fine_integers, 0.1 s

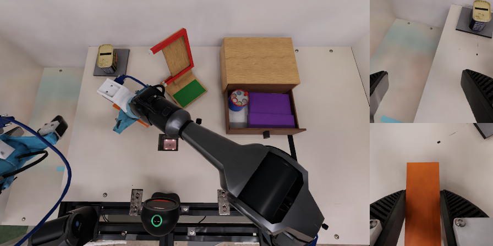R 343 171 56, 27 49 -83, 87 -50 -1, 38. L 255 366 157, 73 22 -65, 29 -96 0, 93. Camera 142 -26 585, 28 1 -96, 0 -100 -1
34338,17095,5552,-23742,-13674,-7245,3774,25482,36557,15711,-27132,-4080,-12538,9263

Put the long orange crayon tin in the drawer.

34772,9687,10005,-25948,-10502,-8058,2552,25475,36559,15697,-27146,-4080,-12509,9294
